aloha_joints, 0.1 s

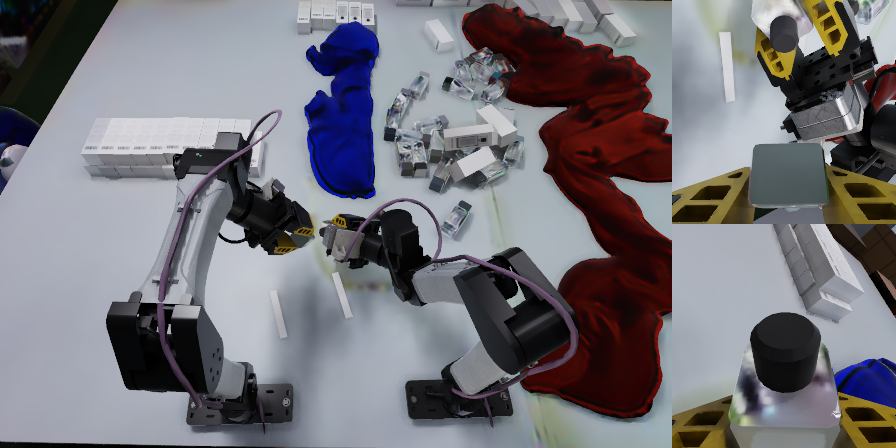R joints 25 91 27 42 -25 -54, 325 23 114, 57 75 -34, 71 -25 65, 35. L joints -4 85 80 -82 40 -24, 249 85 228, 0 -65 -76, 33 -72 61, 31. Camera -109 31 867, 52 -1 -86, -2 -100 0
[-0.071, 1.483, 1.393, -1.425, 0.703, -0.426, 0.33, 0.439, 1.591, 0.475, 0.734, -0.441, -0.939, 0.37]

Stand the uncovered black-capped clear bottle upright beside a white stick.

[-0.071, 1.483, 1.393, -1.425, 0.703, -0.426, 0.00, 0.437, 1.613, 0.466, 0.762, -0.450, -0.870, 0.00]
